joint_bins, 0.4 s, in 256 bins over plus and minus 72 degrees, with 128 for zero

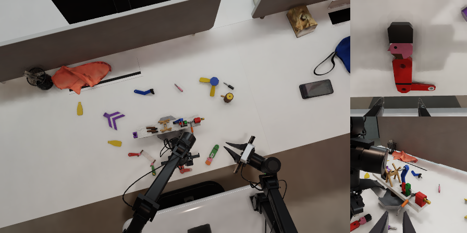R joints -9 53 15 35 -54 -4, 284 -201 203, 69 72 -6, 72 -69 0, 16. L joints -46 129 111 -82 9 -41, 257 2 56, -26 1 -97, -6 -100 1, 35. Camera 277 27 1353, 16 -4 -99, -26 -97 0

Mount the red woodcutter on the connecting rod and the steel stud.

128 128 128 128 128 128 45 128 128 123 133 128 128 104
